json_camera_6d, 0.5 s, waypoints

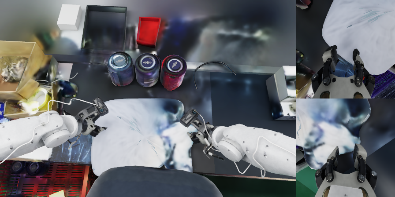R 189 135 849, -37 -2 93, 69 -67 26, 45. L -205 108 858, 41 4 91, 57 77 -29, 45. Camera 912, 0 -36 -93
{"right": {"position": [0.189, 0.135, 0.849], "rotation": [-0.620, -0.742, -0.256, 0.695, -0.670, 0.262], "gripper": 0.045}, "left": {"position": [-0.205, 0.108, 0.858], "rotation": [0.711, -0.640, -0.291, 0.571, 0.767, -0.293], "gripper": 0.045}}

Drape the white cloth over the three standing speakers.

{"right": {"position": [0.188, 0.146, 0.876], "rotation": [-0.618, -0.743, -0.258, 0.696, -0.669, 0.260], "gripper": 0.044}, "left": {"position": [-0.206, 0.119, 0.885], "rotation": [0.710, -0.640, -0.293, 0.572, 0.768, -0.290], "gripper": 0.044}}
